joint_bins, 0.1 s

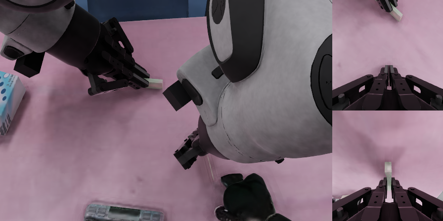R joints 42 14 -12 -151 107 144 -20, 338 14 27, 7 64 -76, -99 11 0, 7. L joints -15 22 2 -132 -25 138 104, 442 105 26, -26 -21 -94, -63 77 0, 2. Camera 649 48 542, -44 2 -90, 2 100 1

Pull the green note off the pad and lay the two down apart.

128 128 128 128 128 128 128 0 128 126 128 127 129 125 127 0
